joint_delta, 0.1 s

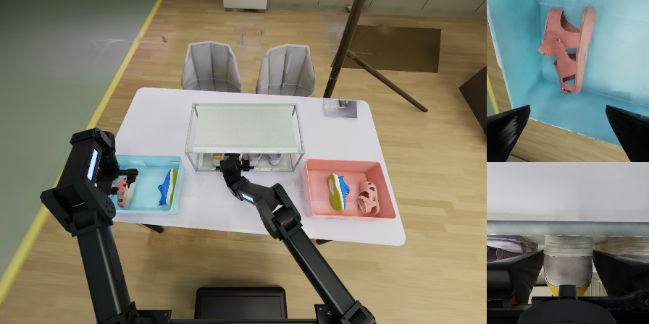R joints 33 175 122 22 31 15, 586 26 27, 85 -3 -52, 3 100 -1, 59. L joints 24 161 145 -81 -17 -165, 424 494 139, -30 24 -93, 6 -96 -26, 83. Camera 151 -1 859, 45 -1 -89, -2 -100 0

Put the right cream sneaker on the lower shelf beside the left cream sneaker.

R499502506508500497460 L499515531470503501501
